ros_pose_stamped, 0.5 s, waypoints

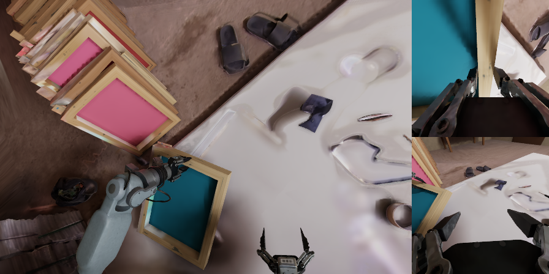R 308 -219 223, 82 9 -57, 12 -99 0, 101. L 498 127 141, 34 -29 -90, 86 -29 42, 32. Camera 450 -213 951, 17 32 -93, 5 -95 -31
right_pose: {position: {x: 0.3077, y: -0.2186, z: 0.2230}, orientation: {x: -0.885, y: -0.052, z: -0.462, w: 0.026}}
right_gripper: {position: 0.1014}
left_pose: {position: {x: 0.4980, y: 0.1275, z: 0.1415}, orientation: {x: 0.801, y: 0.554, z: 0.058, w: 0.220}}
left_gripper: {position: 0.0319}

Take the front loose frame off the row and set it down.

left_pose: {position: {x: 0.5075, y: 0.1235, z: 0.0720}, orientation: {x: 0.807, y: 0.573, z: -0.001, w: 0.145}}
left_gripper: {position: 0.0000}
